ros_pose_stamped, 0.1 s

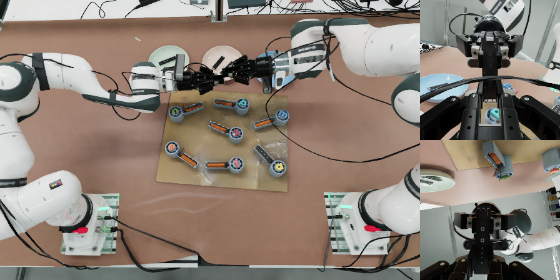R 495 -16 223, -1 99 -17, -98 2 18, 19. L 488 1 185, -1 -100 5, -98 2 18, 20. Camera -68 26 1037, 34 2 -94, -1 -100 -3
right_pose: {position: {x: 0.4948, y: -0.0155, z: 0.2231}, orientation: {x: -0.494, y: 0.585, z: 0.497, w: 0.408}}
right_gripper: {position: 0.0195}
left_pose: {position: {x: 0.4882, y: 0.0014, z: 0.1854}, orientation: {x: 0.526, y: -0.443, z: 0.462, w: 0.561}}
left_gripper: {position: 0.0198}

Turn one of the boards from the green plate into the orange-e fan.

right_pose: {position: {x: 0.4941, y: -0.0172, z: 0.2231}, orientation: {x: -0.493, y: 0.585, z: 0.498, w: 0.408}}
right_gripper: {position: 0.0000}
left_pose: {position: {x: 0.4885, y: 0.0017, z: 0.1834}, orientation: {x: 0.526, y: -0.443, z: 0.461, w: 0.560}}
left_gripper: {position: 0.0000}
